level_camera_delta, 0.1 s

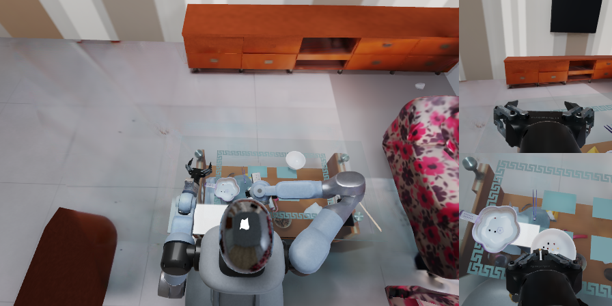R 133 1296 457, -4 96 29, 99 0 14, 5. L -144 1238 639, 18 28 94, 98 0 -19, 103. Camera 1384, 1 88 48, 100 -1 0

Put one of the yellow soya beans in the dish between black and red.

R442501519501500500496
